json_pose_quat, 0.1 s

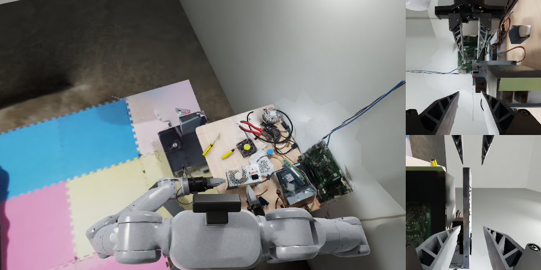R 201 -178 154, 97 23 0, 0 0 100, 30. L 241 -70 154, 14 -99 0, 0 0 -100, 29. Camera -20 43 1268, 40 -2 -92, -2 -100 2
{"right": {"position": [0.201, -0.178, 0.154], "rotation": [0.438, 0.440, 0.553, 0.555], "gripper": 0.030}, "left": {"position": [0.241, -0.070, 0.154], "rotation": [0.051, -0.051, 0.706, -0.705], "gripper": 0.029}}

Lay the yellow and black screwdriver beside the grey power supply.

{"right": {"position": [0.190, -0.182, 0.164], "rotation": [0.438, 0.440, 0.554, 0.555], "gripper": 0.031}, "left": {"position": [0.239, -0.060, 0.163], "gripper": 0.031}}
